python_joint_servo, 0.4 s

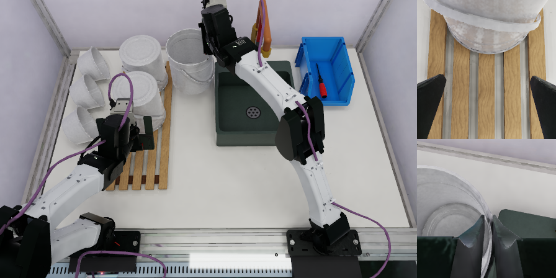R joints 33 135 133 -26 18 10, 567 4 231, 88 19 -43, 21 -98 -1, 8. L joints -20 62 26 3 -17 -11, 309 237 107, 86 0 -51, 0 -100 0, 87. Camera -171 1 943, 48 1 -88, 0 -100 -1
right.servo_j([0.573, 2.351, 2.323, -0.454, 0.317, 0.182])
right.gripper.move(0.008)
left.servo_j([-0.350, 1.089, 0.460, 0.060, -0.297, -0.184])
left.gripper.move(0.087)

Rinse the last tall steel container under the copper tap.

right.servo_j([0.617, 2.056, 2.046, -0.495, 0.332, 0.218])
right.gripper.move(0.000)
